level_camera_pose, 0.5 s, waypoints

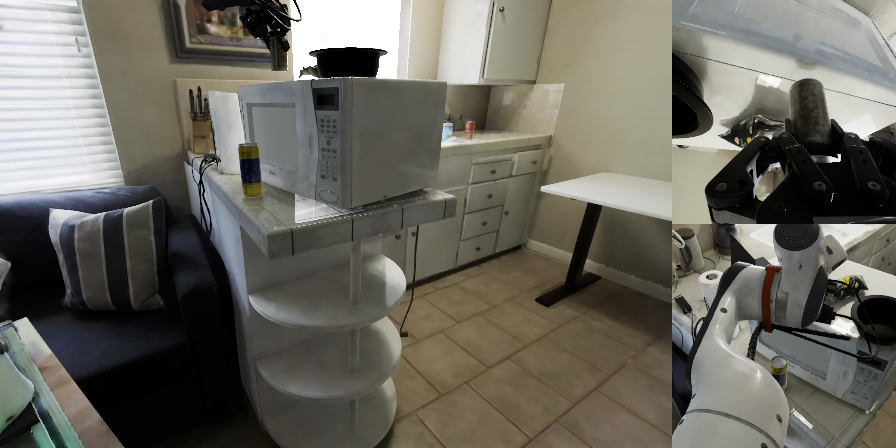R -148 -123 961, 31 79 52, -85 -1 52, 44. Camera 271, 0 36 93, 100 1 0
R463469490531579552415499552044

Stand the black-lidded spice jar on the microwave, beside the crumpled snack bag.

R468472499532580551415500553003
